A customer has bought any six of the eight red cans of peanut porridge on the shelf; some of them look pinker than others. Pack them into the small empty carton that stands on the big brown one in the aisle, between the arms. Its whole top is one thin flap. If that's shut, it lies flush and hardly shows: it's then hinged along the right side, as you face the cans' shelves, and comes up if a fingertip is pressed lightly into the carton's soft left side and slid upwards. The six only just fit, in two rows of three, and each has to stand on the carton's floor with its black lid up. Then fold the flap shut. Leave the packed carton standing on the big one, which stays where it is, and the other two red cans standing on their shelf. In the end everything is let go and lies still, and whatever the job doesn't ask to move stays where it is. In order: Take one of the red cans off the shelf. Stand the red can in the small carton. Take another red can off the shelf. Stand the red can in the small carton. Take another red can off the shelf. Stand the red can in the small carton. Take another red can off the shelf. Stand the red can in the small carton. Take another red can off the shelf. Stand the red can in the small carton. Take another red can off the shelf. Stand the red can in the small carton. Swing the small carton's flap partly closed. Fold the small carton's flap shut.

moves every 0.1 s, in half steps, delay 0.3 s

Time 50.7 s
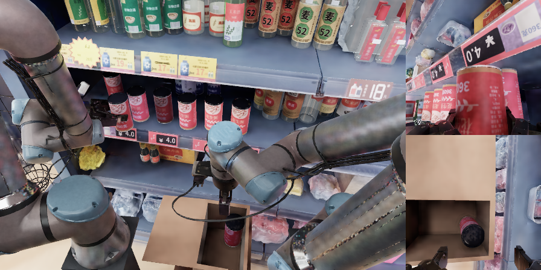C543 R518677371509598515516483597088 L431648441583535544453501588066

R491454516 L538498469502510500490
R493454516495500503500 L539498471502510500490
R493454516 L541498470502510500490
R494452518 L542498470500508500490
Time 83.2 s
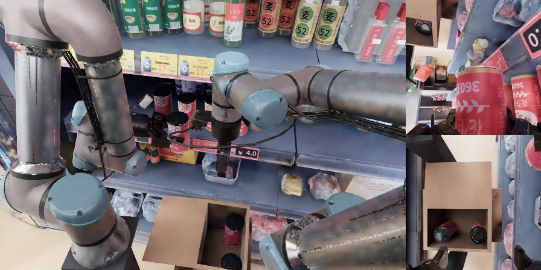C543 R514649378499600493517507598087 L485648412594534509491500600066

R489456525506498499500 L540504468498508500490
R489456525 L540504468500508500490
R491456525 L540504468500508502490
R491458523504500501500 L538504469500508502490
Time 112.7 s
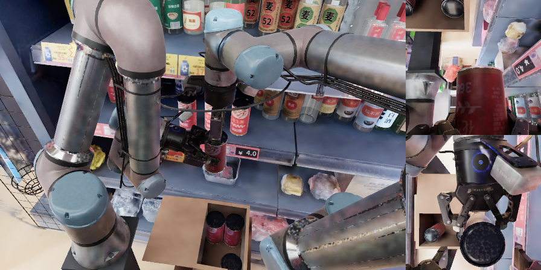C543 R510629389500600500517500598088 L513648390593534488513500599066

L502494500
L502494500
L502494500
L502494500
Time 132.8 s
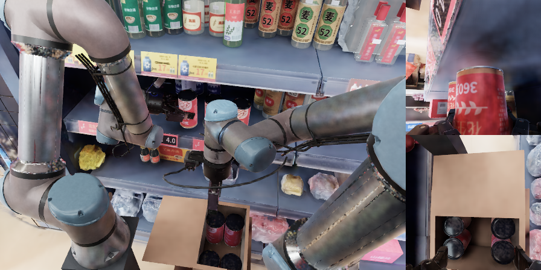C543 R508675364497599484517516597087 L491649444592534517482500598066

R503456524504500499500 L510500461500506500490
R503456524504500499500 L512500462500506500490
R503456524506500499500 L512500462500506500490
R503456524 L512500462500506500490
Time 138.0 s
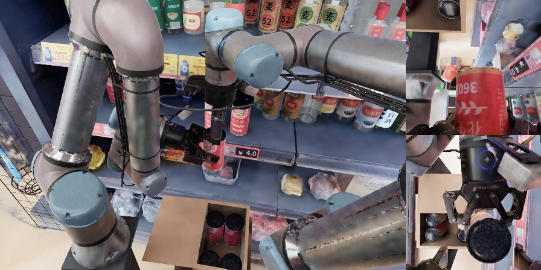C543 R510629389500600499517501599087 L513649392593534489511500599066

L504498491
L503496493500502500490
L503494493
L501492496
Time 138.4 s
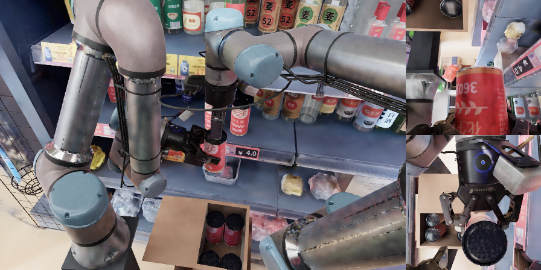C543 R510629389500600499517501599087 L514648390593534489512500599066

L501494494
L501494494
L501496494
L501494496
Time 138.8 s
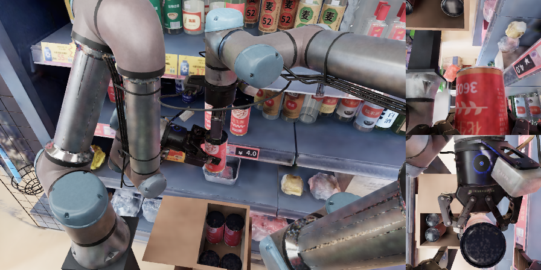C543 R510629389500600499517501599087 L514648390593534488513500599066

L502494498
L500494498
L500494500
L500494500
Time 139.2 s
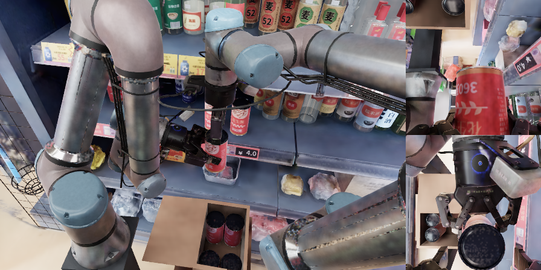C543 R510629389500600499517501599087 L514647389593534488513500599066

L500494500
L500496500
hold
hold
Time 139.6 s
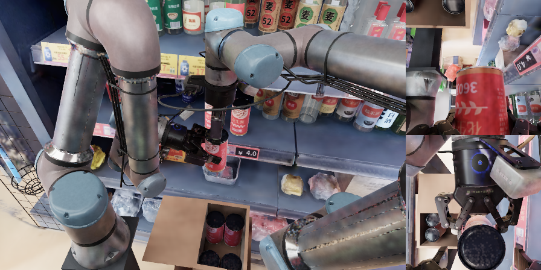C543 R510629389500600499517501599087 L514646389593534488513500599066

hold
hold
R498508502
R495516505
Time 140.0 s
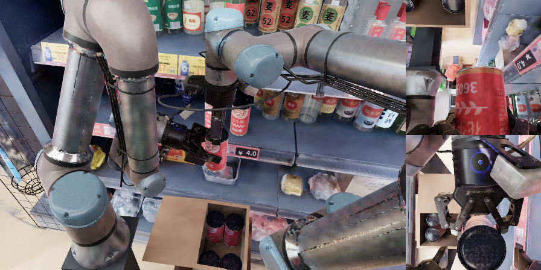C543 R510629389500600499517501599087 L514646389593534488513500599066

R495520505
R497524503
R498518502
R498514500
R500508500500500500460
R500506500500500500460
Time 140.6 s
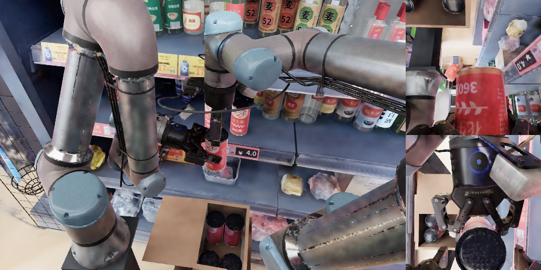C543 R510631390500600500517500599087 L514646389593534488513500599066

R500504500500500500460
hold
R500502500500500500460
R500500500500500500460
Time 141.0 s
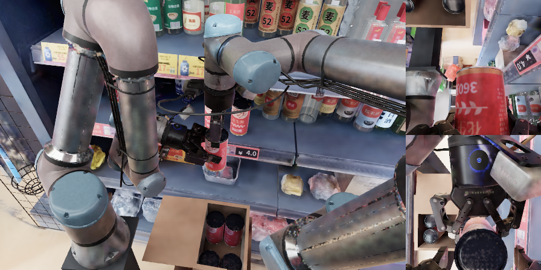C543 R509632390500600500517500599081 L514646389593534488513500599066

R500500500500500500460 L500498498500502500522
R500500500500500500460 L500498498500502500522
L488496501500502500522
L476494503500502500522
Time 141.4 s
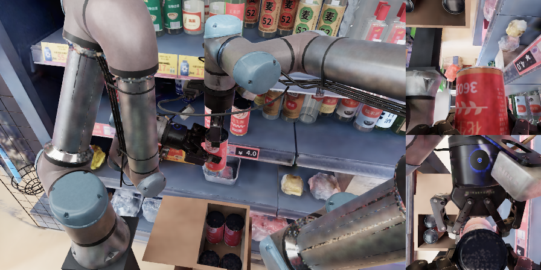C543 R509633390500600500517500599066 L514646389593534488513500599066

R512500499 L466494504500500500521
R524498499 L459496507500498500506
R534500495 L455496508
R541502491 L453494509
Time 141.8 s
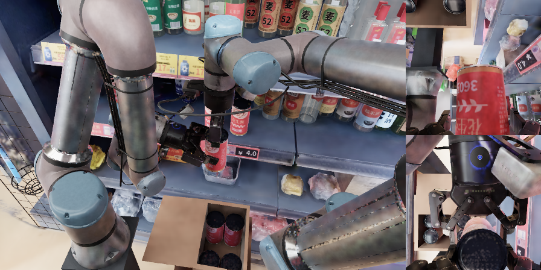C543 R509633390500600499517501599066 L513645389593534487514500599085

R537510483 L451494509
R532518478 L451494509
R527524473 L454496514
R520528471 L457498520500496502500
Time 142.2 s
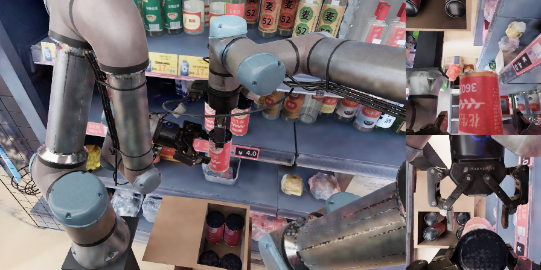C543 R513633389500600500517500599066 L508644390593534487514500599088

R516532470 L463500529
R511534469 L469502536498492502500
R509534469 L475504543498490500500
R509534469 L479504546500490500500
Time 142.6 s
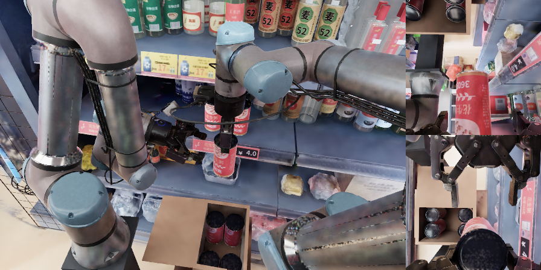C543 R516635387500600499517501599066 L503644391593534487513500599088

R507534468 L482506547500490500500
R507534468 L484508549500488500500
R505534466 L487510550500488502500
R505536466 L487510550500488502500
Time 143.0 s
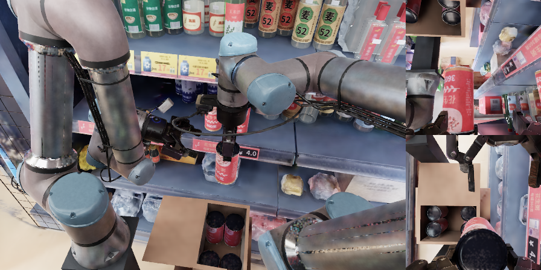C543 R517639383500600499517501599066 L500644395593534490511500599088

R505536466 L487510552500488502500
R505536466 L487510552498488500500
R505536466 L487510552498488500500
R503534469 L489510550498488500500
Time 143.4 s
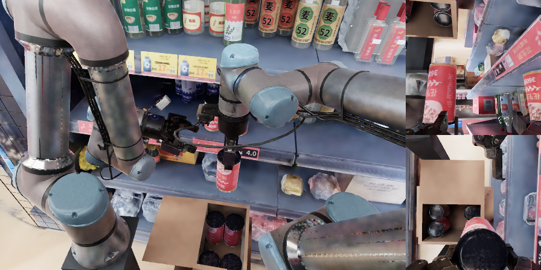C543 R518644378500600499517501599066 L498644401594534495506500600088

R503534469 L489510550498488500500
R503534469 L491510549500488500500
R503534469 L489510552500488502500
R503536467 L489512552500488502500
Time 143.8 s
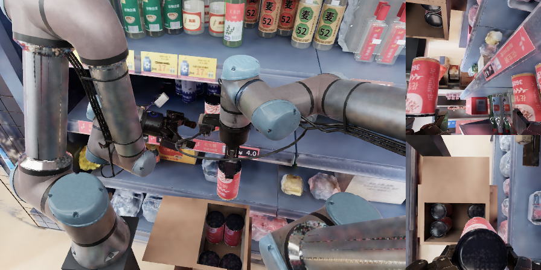C543 R519648374500600499517501599066 L496645407594534499501500600088

R503536467 L489510552500488502500
R505536466 L489512552498488500500
R505536466 L489512552498488500500
R503534469 L491512551498488500500
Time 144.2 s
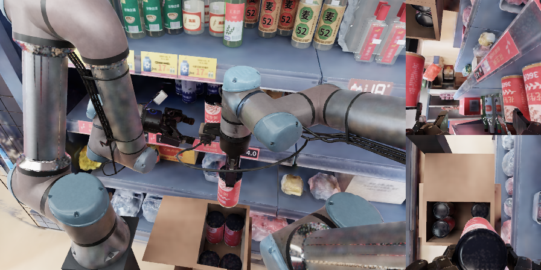C543 R519653370500600499517501599066 L495646413594534503497500600088

R503536469 L491510551500488500500
R504536470 L491510551500486502500
R504536470 L491510551500486502500
R504538470 L491510551500486502500
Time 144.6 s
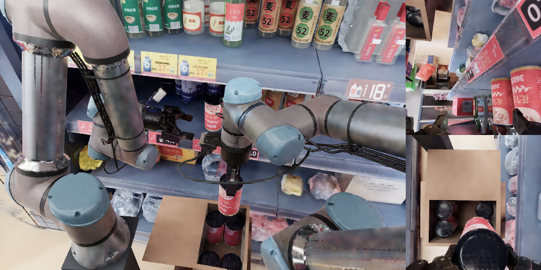C543 R519657367500600500517501599066 L494647418594534507493500600088

R503538469 L491508553498488500500
R504538470 L491508551498488500500
R504536470 L491508549498488500500
R502532473 L492510547498488500500
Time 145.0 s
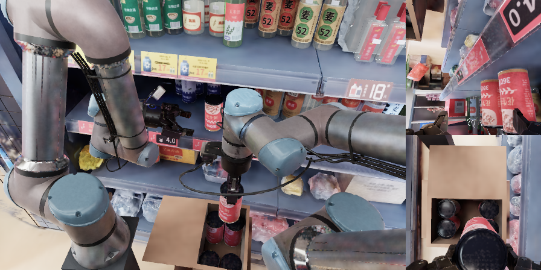C543 R520661363500600500517500599066 L493647424593534512488500599088

R501528477 L493508541498490502500
R502526481 L494508536500490502500
R500524484 L495508534500492502500
R501524485 L495508532500492500500
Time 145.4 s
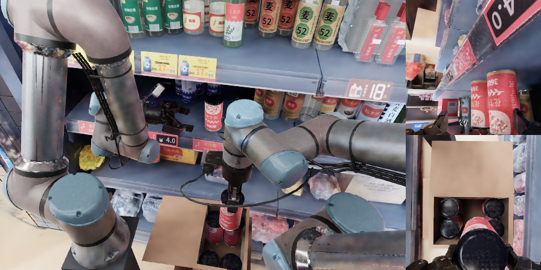C543 R520666359500600500517500599066 L492648430593534516483500599088

R501520487 L496508528500494500500
R500516492 L497506525498494500500
R501512494 L499506523
R501510496 L499506523498494500500
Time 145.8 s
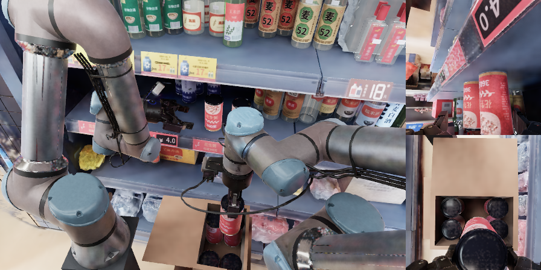C543 R520669357500600500517500599066 L492648434592534519480500598088

R502508498 L499506521
R500508498 L499506521
R500506498 L498506519500494502500
R500504498 L500506516
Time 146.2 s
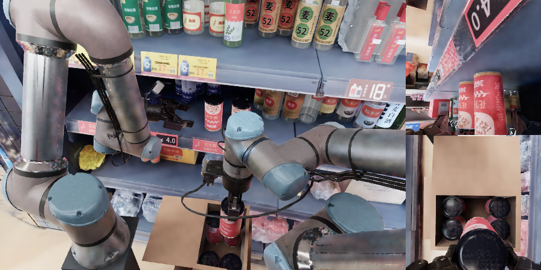C543 R521671356500600500517500599066 L492649436592534520478500598088

L501506514
L503506514
L503506512
L503506512
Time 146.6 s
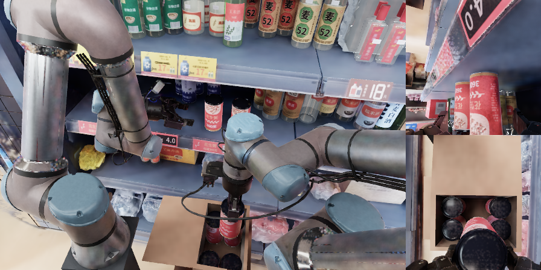C543 R521672356500600500517500599066 L491649438591534522476500597088

L502506510
L502506510498496500500
L502506510
L502506510
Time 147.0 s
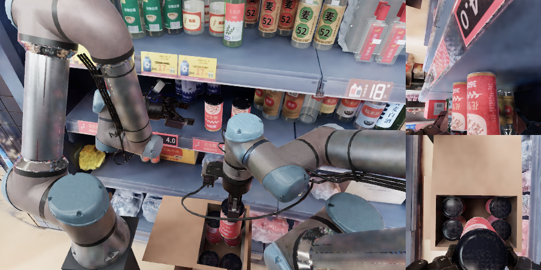C543 R521672356500600500517500599066 L492649440591534523476500597088

L502506510
L502506510
L504506509
L504506509
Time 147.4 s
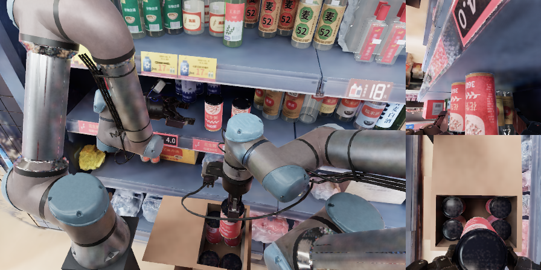C543 R521672356500600500517500599066 L492649440591534523475500597088

L504506507
L503506505
L501504504
L501504504
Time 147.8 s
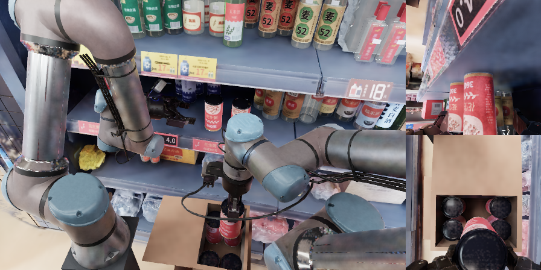C543 R521672356500600500517500599066 L492650441591534524475500597088

L500504502
hold
hold
hold
hold
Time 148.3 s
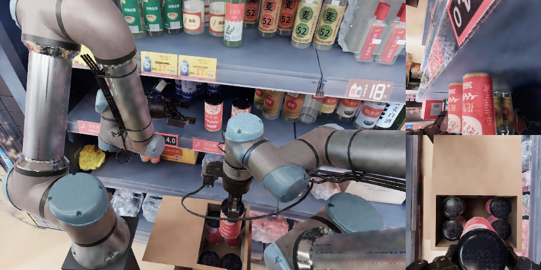C543 R521672356500600500517500599066 L493650442591535524474500597088

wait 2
R500512500 L504500501
R500524500 L509500502
R498536500 L513502505
R500544500500502498490 L516504507
R500548498 L518504506
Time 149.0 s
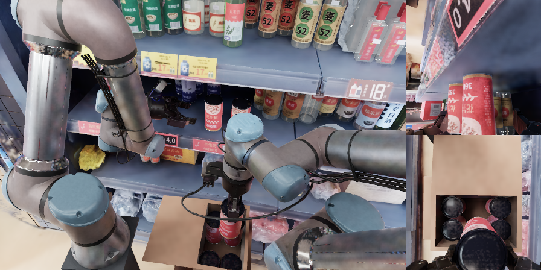C543 R521672356500600500517500599066 L493650442591535524474500597088

R500550498 L518504508
R500550498 L518504508
R500548498 L518504508
R500548498 L518504506
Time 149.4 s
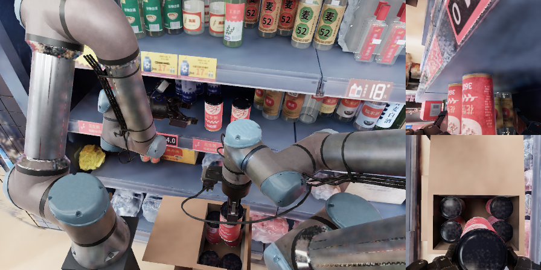C543 R520677356500600500517500599066 L495651442591535524474500597088

R500550498500500498490 L518504506
R500550498 L520504506
R500550498 L520504508
R500550498 L520504508
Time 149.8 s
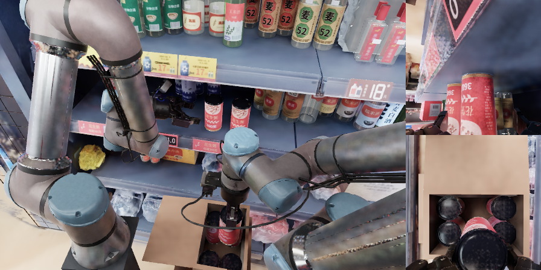C543 R520682356501600500517500598066 L497651443591535524474500597088

R500550498 L520504508
R503550497500500498490 L520504506
R505550497 L520504506
R509548496 L518504506
